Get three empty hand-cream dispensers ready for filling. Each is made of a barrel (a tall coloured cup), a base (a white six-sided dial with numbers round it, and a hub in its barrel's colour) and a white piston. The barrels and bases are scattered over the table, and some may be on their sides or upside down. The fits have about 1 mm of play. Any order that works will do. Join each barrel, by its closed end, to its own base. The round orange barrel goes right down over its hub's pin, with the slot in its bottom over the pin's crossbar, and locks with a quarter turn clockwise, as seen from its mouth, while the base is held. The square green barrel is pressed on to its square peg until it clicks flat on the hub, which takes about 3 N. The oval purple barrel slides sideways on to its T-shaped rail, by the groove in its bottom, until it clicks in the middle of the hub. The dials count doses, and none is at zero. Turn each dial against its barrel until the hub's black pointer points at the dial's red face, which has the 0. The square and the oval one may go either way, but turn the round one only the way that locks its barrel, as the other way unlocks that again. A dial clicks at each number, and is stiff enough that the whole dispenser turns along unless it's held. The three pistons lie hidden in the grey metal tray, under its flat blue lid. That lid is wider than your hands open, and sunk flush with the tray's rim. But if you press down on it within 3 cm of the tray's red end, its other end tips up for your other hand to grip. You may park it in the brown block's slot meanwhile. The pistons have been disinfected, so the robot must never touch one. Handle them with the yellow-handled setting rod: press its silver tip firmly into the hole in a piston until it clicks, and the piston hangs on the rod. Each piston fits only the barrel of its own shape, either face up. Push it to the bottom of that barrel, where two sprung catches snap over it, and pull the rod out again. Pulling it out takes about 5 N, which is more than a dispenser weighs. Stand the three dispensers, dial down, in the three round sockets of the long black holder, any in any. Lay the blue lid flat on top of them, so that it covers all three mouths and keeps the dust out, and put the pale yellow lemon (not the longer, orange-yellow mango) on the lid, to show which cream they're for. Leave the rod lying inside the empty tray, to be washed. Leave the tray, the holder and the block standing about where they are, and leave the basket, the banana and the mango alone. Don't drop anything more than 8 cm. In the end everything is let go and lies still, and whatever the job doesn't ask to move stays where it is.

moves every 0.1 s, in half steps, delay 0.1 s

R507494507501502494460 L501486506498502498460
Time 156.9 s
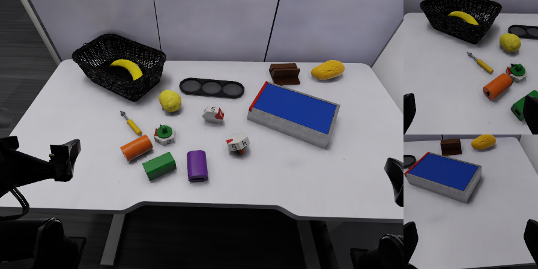C551 R581577298508548587599502490100 L433580313504551586600503494100

R515488515501504490460 L501470510496502498460
R526476526502504480460 L504446526494502497460
R535468537504506472469 L507428538492504495460
R537462539503506468482 L508426542491504493460
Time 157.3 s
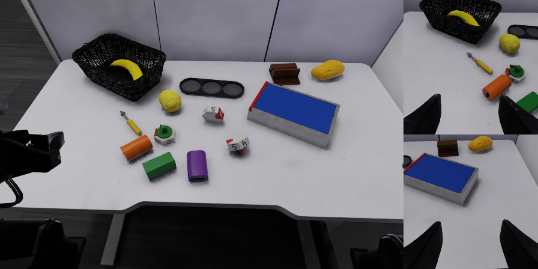C551 R584576301513547587599495488042 L434574316505555583600501493036

R538460541503504466494 L510428551493504493465
R538458541503504466500 L515430559494504495481
R538458541503504466500 L518430565494504495500
R529466530504502474500 L514448547
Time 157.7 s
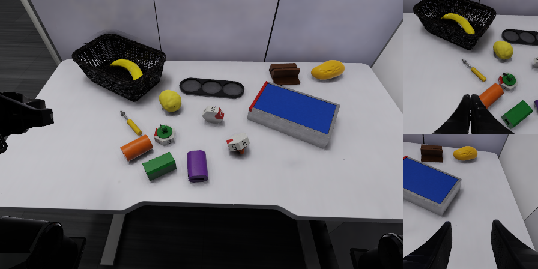C551 R589572306521544587597481486036 L435565323508559580600498491000

R527468532502500474500 L519454553498504496500
R529466536501500470500 L523456562498504496500
R530462542501500466500 L530450574496504496500
R521468532502500474500 L525460554
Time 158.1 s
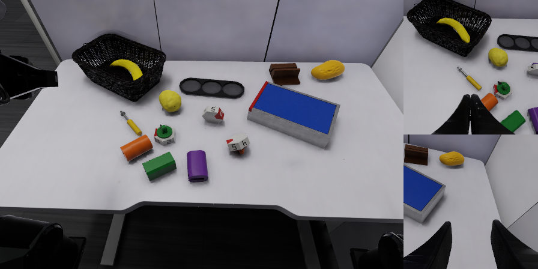C551 R593568311528541587593467485036 L438558331511563577599497489000

R521470532500498474500 L529466556498504498500
R521470536500496472500 L534468563498504498500
R524468542499496470500 L541466575496504498500
R519474531500498476500 L531472558
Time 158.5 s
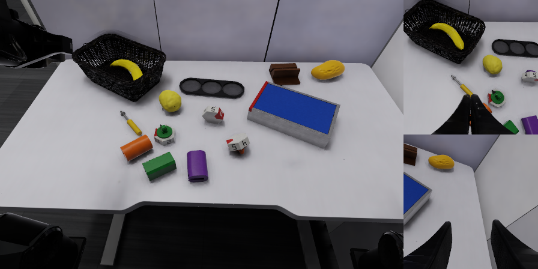C551 R596564316533538587588454487036 L442554340513565575599496487000

R519474533500496474500 L537478557500502498500
R519474536497496470500 L544480563498504498500
R522472544497494466500 L553480574
R517476533498496474500 L541484555
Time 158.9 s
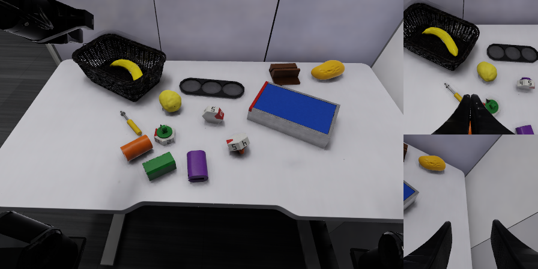C551 R599562321536535587581442490036 L448551350514568572599495486000

R515478535498496474500 L545488554500502498500
R517478539498494472500 L551490560498504498500
R518478545497492470500 L560490567
R511480535498492478500 L544494548
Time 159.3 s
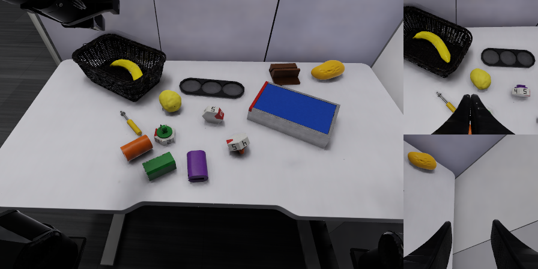C551 R602560326539532587572431494036 L455551359515570570599495484000

R511482535498492476500 L548498548500504498500
R510484541496492474500 L557500553
R510486547496490472500 L570502562500504498500
R509486535498492478500 L552500546
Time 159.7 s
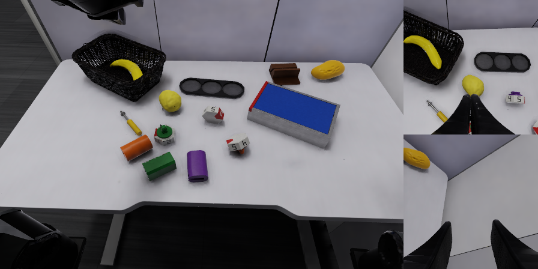C551 R604558332540529587560420500036 L465553369516572568598495482000

R505488536498490478500 L552504542500504498500
R506490542496488476500 L560506545
R508492547494486472500 L573512552500504500500
R507492536496490478500 L556508539
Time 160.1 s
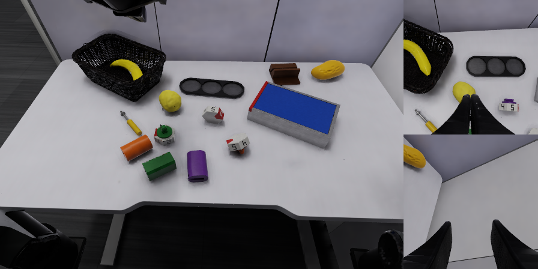C551 R605558337538527588552415504036 L472555375516573566598495481000

R505494536496488478500 L555512535500504500500
R506498542494486476500 L561514537
R506500548492484473500 L574520544500504498500
R503498536494488478500 L557514531
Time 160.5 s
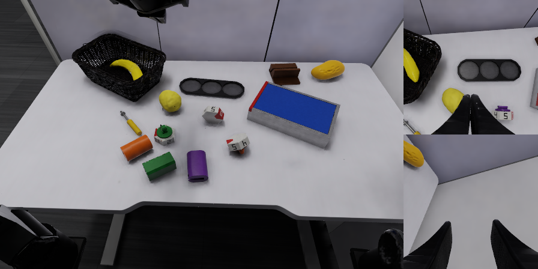C551 R606559344535527590539409512036 L482560382516575564598496479000

R503500536496486478500 L559516529
R501504540494484478500 L565520531502504498500
R502510546492482475500 L577526536
R501506534494486480500 L558518525502504500500
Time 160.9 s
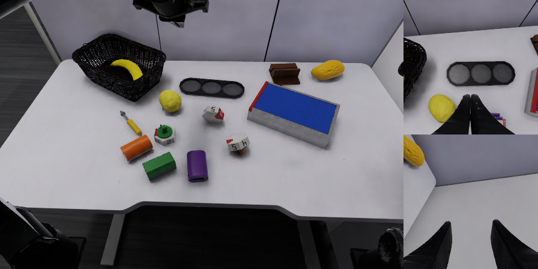C551 R606560348531527591529406518036 L490565386517576563598496478000

R499508534496486480500 L558522521502504500500
R499514538494482480500 L564524523
R498516544494480478500 L574532524502504498500
R499510534497486486500 L558524517
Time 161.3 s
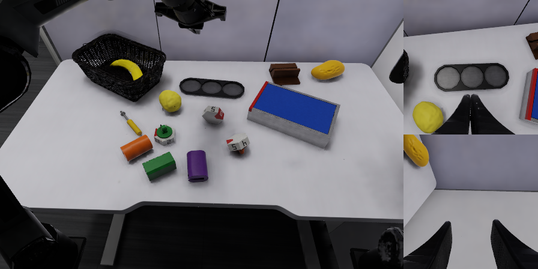C551 R606564354526529592516405525036 L499570389517577562597497477000

R497514532497484484500 L558526515502504498500
R495520535494480482500 L564528517502504498500
R493526541492478481500 L576534518502506498500
R495516531495482484500 L559526511
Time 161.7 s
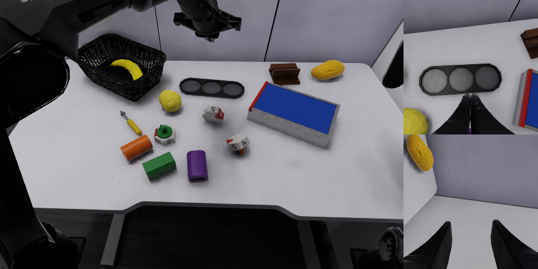C551 R605569360518531593504405531036 L509578392518578561597498475000

R494520529497482484500 L559530507
R493524531497478484500 L563532509502504500500
R491534535494474482500 L573540510
R492524525495482488500 L557530505
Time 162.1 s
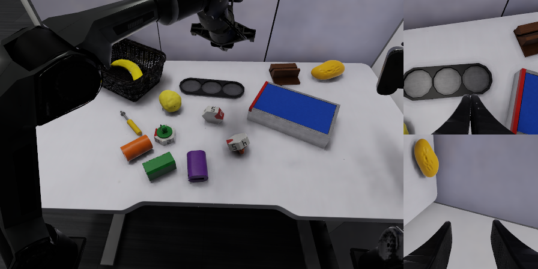C551 R604573363512532594494406533036 L517585393518578560596498473000

R490526523495480488500 L554534499502504500500
R488532525495476488500 L558536501
R486540527495472486500 L568544500502504498500
R490528521497478490500 L554532499
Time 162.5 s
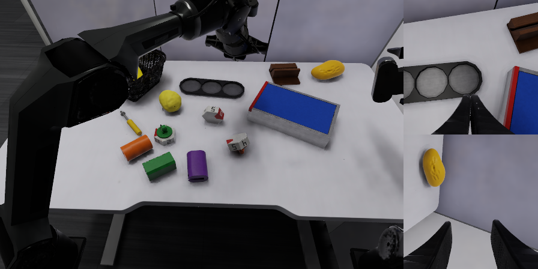C551 R602578367503536593484408536036 L525593393517579559596500472000

R487530517497478492500 L554534495
R485534517497474492500 L558538493504504498500
R481544518497470490500 L566548492504506498500
R487532513497478492500 L554534493502506498500
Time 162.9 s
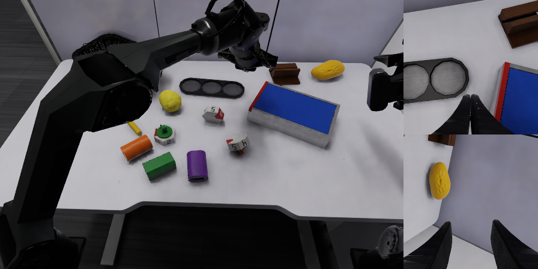C551 R599586369491539592473410535036 L534602392518579558595501470000

R483534510497476494500 L551536490
R481538510498474496500 L551536490502504498500
R481542508500472496500 L551538488
R484532505500476498500 L543530488
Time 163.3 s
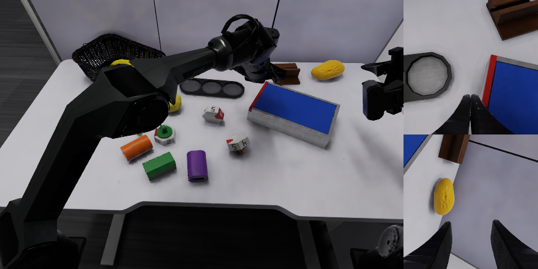C551 R596592370480541589466412533036 L540611391518580557595501468000

R484530503500478498500 L535520491
R484528501500478500500 L528510496
R484528499500480500500 L524504498504502498500
R486524499502482500500 L522502496
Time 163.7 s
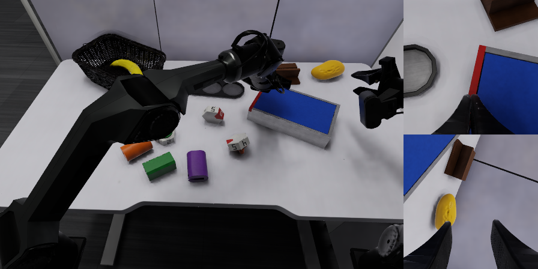C551 R593597370470542586462412530036 L543615390518580557595501468000

R488520499502484500500 L522500496
R492516501502488502500 L518500494
R494514501500488502500 L514496495
R492514499500488502500 L510494497
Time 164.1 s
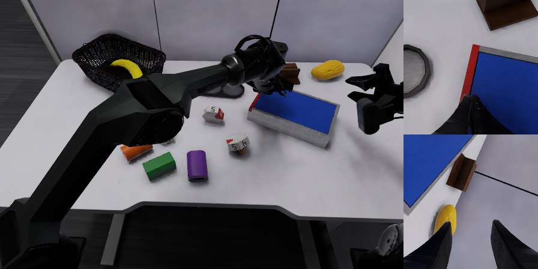C551 R591600370465541584461412527036 L545616389519580557594502467000

R492514499500488502500 L508494497
R492512499502490502500 L508494497
R496508500502494502500 L508494497
L508494497
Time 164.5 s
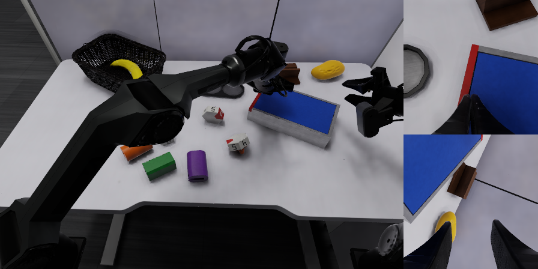C551 R590602369460541582459412524036 L545616389519580558594502467000

L506494499
L504496500
hold
hold
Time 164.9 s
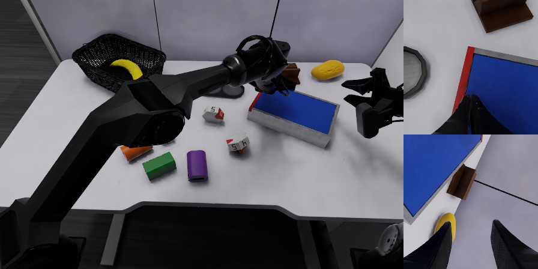C551 R590602369459541582460412524036 L546615389519579558594501467000

hold
hold
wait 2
L502506502
L506512501
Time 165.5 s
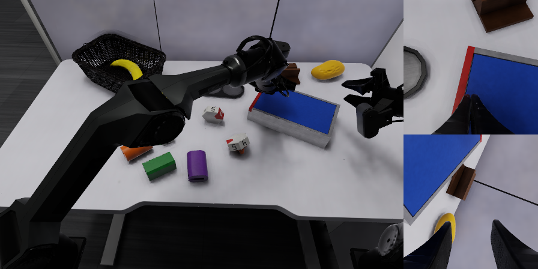C551 R590602370459540582460411524036 L546616389519579558594501467000

L510522501
L512532501500502500500
L510532501
L508530501
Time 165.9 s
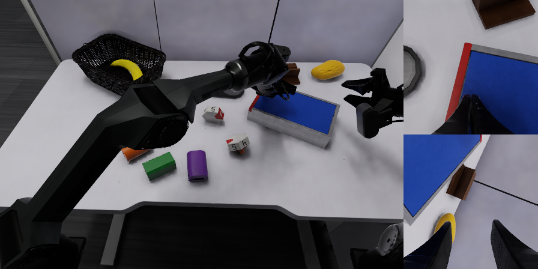C551 R590602369459540582460411524036 L548619389519579558594501467000

L506526501
L504526500
L500528498
L498534496
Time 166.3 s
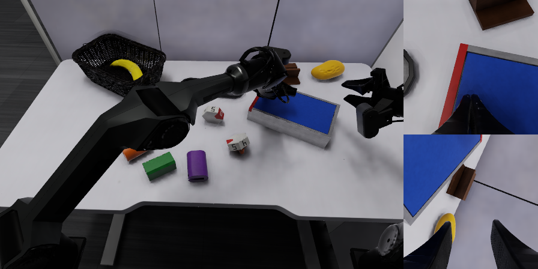C551 R590602369459540582460411524036 L549621390521578559594500467000

L496540494
L496542494496500504500
L493544493495500506500
L493546491495500506500
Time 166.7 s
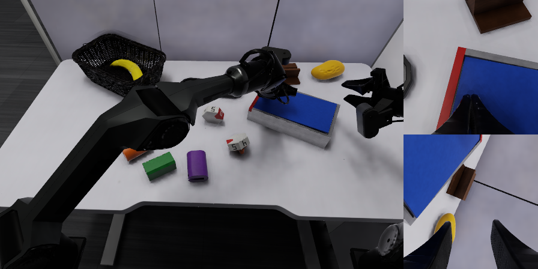C551 R590602369459540582460411524036 L550621391522576561594499466000

L491546491495500506500
L491546491495500506500
L491546491493500507500
L491544489493500507500
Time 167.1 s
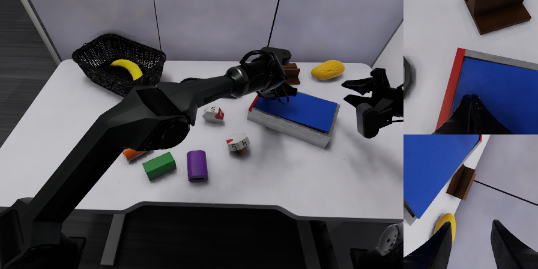C551 R590602369459540582460411524036 L550621391522576561594499466000

L491544489493500507500
L491544489493500507500
L491540491493500507500
L491536491493500507500
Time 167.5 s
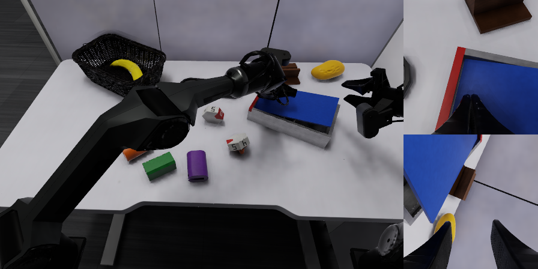C551 R590602369459540582460411524036 L550622391522576561594499466000

L491528491495500506500
L493520493496500504500
L493520493496500504500
R497502506 L493518493496500504500
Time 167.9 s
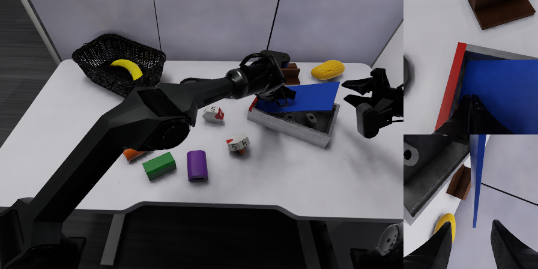C551 R590602369459540582460411524036 L550623391522577560594500466000

R491502513498500498500 L493520493496500504500
R484506525 L493520493496500504500
R483510532 L493520493494500504500
R486510529 L493518493494500504500
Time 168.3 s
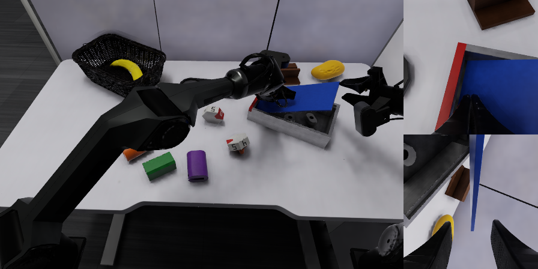C551 R589602372458541581459412523036 L550623391522576561594500466000

R490510527 L493518493494500504500
R492510523 L493518493494500504500
R492510521 L493518493494498504500
R494510519 L493518493494498504500
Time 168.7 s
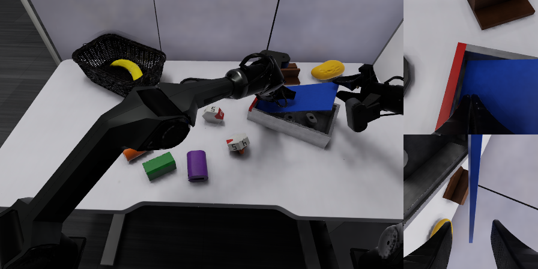C551 R587604375458541581459412524036 L550623391522576561594500466000

R495508516 L495518492
R495508514 L495518492
R493508517 L495518492
R495506512 L497516492
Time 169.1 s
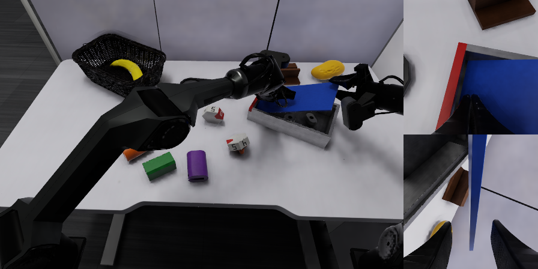C551 R586605378458541581459412524036 L549624391522577561594500466000

R497504508 L495518492
R500504504 L495518492
R500504504 L497518492
R500502504 L495518492
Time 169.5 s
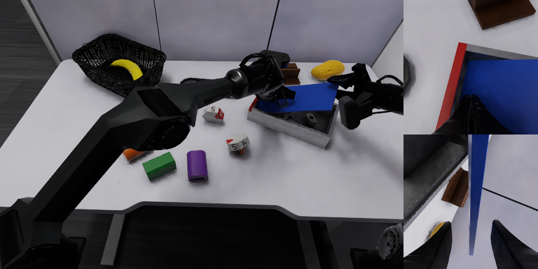C551 R585606378458541581459412524036 L549624391522577561594500466000

L495518492
L495518492
L495518492
L495518492
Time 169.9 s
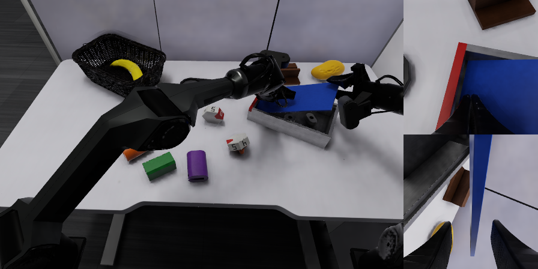C551 R585606379459542581459412525036 L549624391522577561594500466000

L495518492
L495518492
R500500500500500500464 L495518492
R500500500500500500464 L495518492
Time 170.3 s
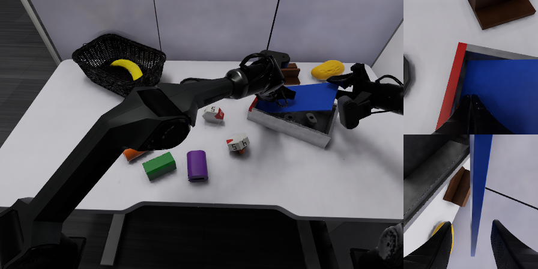C551 R585606379459542581459412525029 L549624391522577561594500466000

R500500500500500500479 L495518492
L495518492
L495518492
L495518492
L495518492
L497518492
L497518492
L495518492
L496508494
L494498497
L486480499
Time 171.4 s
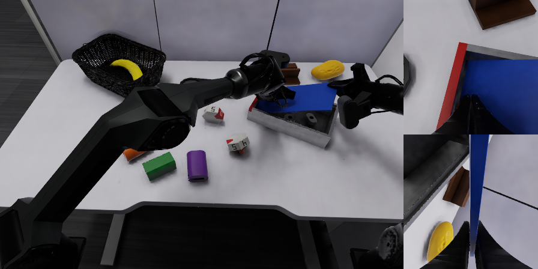C551 R585606379459542581459412525004 L549624391521577560594501466000

L478460504
R504492498 L468440505
R508484495 L460418507498498496500
R511462493 L455412488496494494500
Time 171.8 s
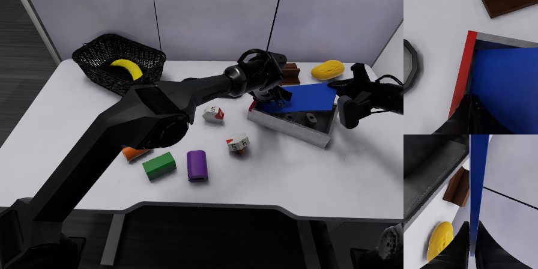C551 R585606379459542581459412525004 L546624389518581556594503465000

R513442493 L451410472493490491500
R518434496502502500496 L448424458489484491500
R518434502502506498496 L451440448489482491500
R521438506502508496496 L461452439487482491500
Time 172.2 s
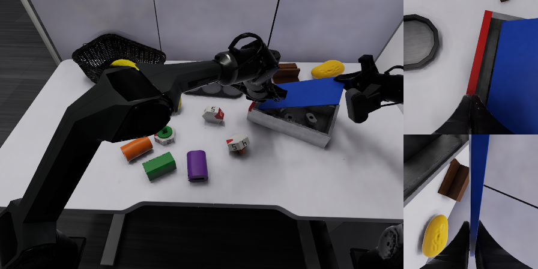C551 R587599378460543581457413525004 L538619381515585550595501469000

R517454507502506498496 L480452460495488488500
R517456513504510498496 L484452455495490488500
R520456518505514494496 L478454450495488488500
R522450524507516489496 L471456440493486489500
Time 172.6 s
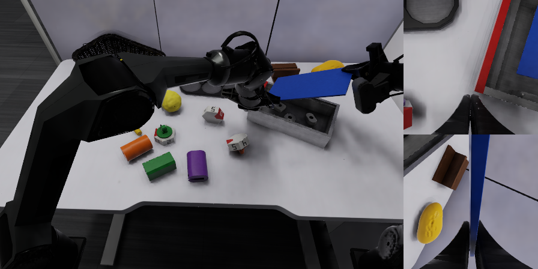C551 R591593380466545583455415527004 L531620372510589544597500477000

R514456521507512493496 L482454457497488488500
R514452525508516495496 L480456458497488488500
R519448529507520493496 L472460452497488490500
R523440534509524491496 L465464443495486490500
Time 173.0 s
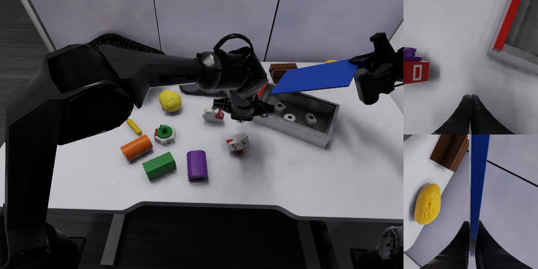C551 R594589383476545586451418530004 L524620361506592539599500484000

R518448527510520495496 L478462460497490490500
R518448525508520495496 L477464462499490490500
R519446529508522495496 L468466459497488490500
R523440532509526493496 L460470449497486490500
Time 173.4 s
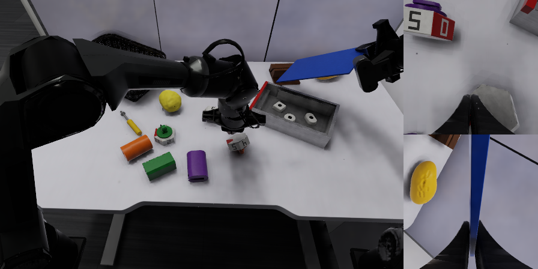C551 R598584388489545589449421534004 L517621352503594534599501490000

R518448525510520497496 L475468464499490490500
R516452527508522497496 L475470464499490490500
R517452533506522497496 L469472461499488490500
R519452538504526496496 L460476453497486492500
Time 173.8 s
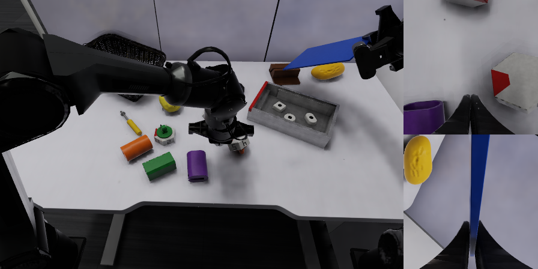C551 R602578393502543590450422538004 L508622343499595530600503496000

R515464529504520500496 L475474468499490490500
R515474535500526500496 L473476468499490490500
R514478543498530500496 L465480463499488492500
R511478539498528502496 L471480468501490492500
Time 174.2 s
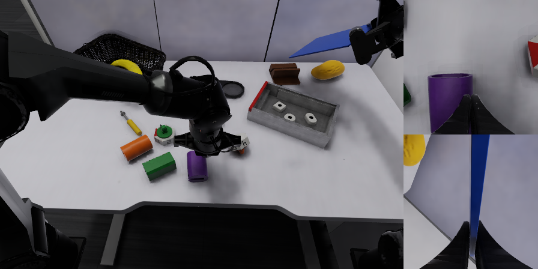C551 R605574399516543589453424545004 L499623335495596526600505502000

R503480538495532506496 L482478477501492492500
R497482538493536507496 L489476485503492490500
R481490532487540509496 L499474494503494490500
R470496525485540509496 L508474501505496490500
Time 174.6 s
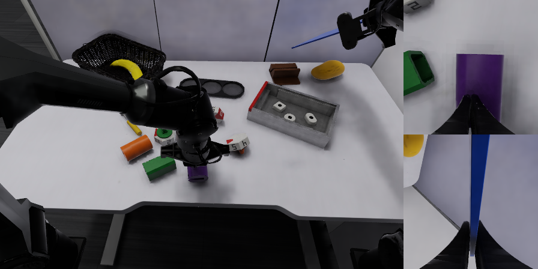C551 R605573406534549581466427559004 L492624329492597524600507507000

R455506510481540512496 L517472509505500488500
R444512501479538514496 L517470509505500488500
R441516491479530514496 L517470511505500488500
R445516487483524513496 L517472511505500490500
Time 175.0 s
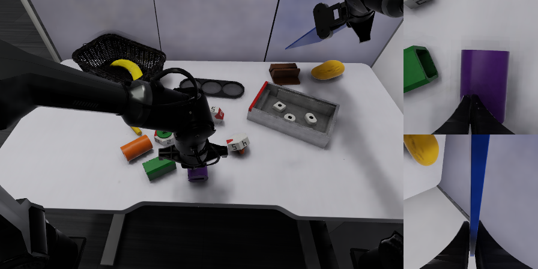C551 R598576408545559567481433572004 L492624329492597524600506508000

R455512488487518511496 L515478509505500492500
R469504491491512507496 L513484509503500494500
R475500494494510504496 L511488507
R480498498496506504496 L506492505
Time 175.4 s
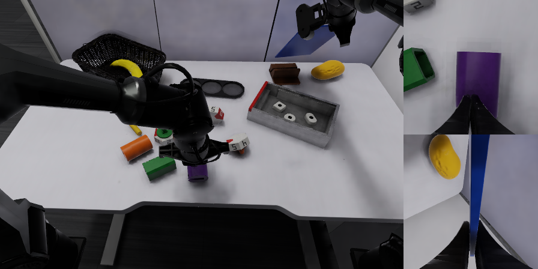C551 R590580405548569555493441580004 L494621330496597526600502508000

R482498500498506502496 L502496504
R482498500498504502496
R484498499500504502496
R488494501
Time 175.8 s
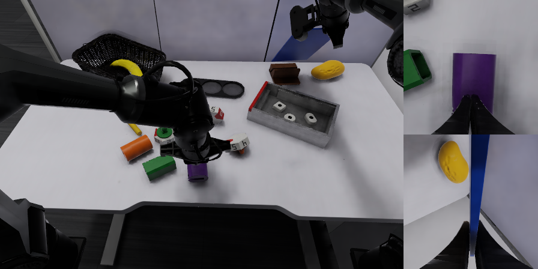C551 R587582405548571551495444582004 L495620330497597526600502507000

R490494505502502502496
R493496509
R495494508
R497490506
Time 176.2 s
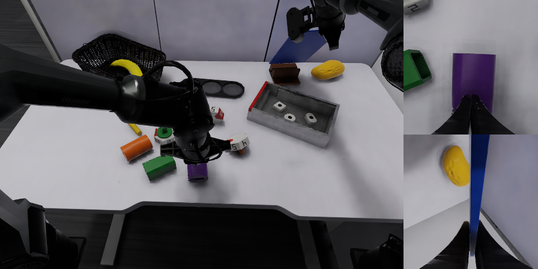C551 R586584405548572550496445584004 L495620330497597526600502507000

R498486504
R498484502506502501496
R498484504506502501496
R498484504506502501496
R498486502
